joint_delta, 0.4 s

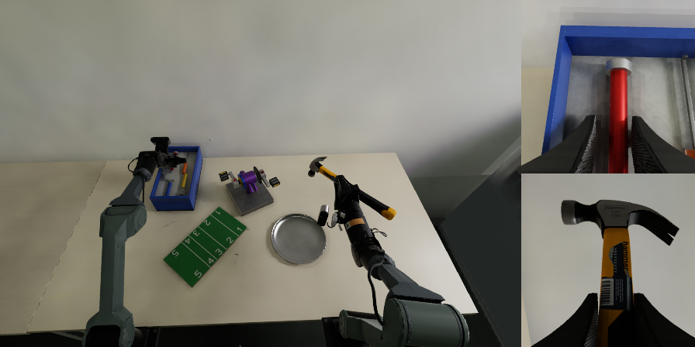R joints -8 74 -21 -17 -48 -80, 359 -308 282, 100 8 1, -1 0 100, 25. L joints 0 151 -134 -1 38 1, 658 298 78, 64 -1 -76, -2 -100 0, 25. Camera -111 -55 895, 64 -2 -77, -4 -100 0

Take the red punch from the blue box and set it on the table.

R500500500500500500475 L499500505496497504499
